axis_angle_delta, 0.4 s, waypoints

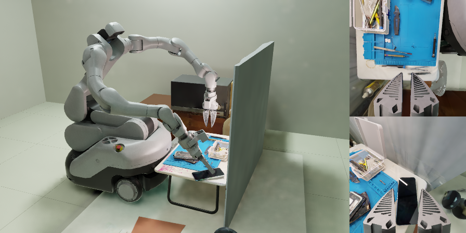R 653 -181 49, 50 31 -81, 54 -84 0, 90. L 529 329 85, 1 0 -100, -100 1 -1, 28. Camera 968 -1615 867, -31 88 -34, 94 34 0

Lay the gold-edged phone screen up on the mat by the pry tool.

right position: -0.2 0.0 -2.7; rotation: -0.51 0.31 0.80 0.3; gripper: 9.1
left position: 0.0 0.0 0.0; gripper: 2.9
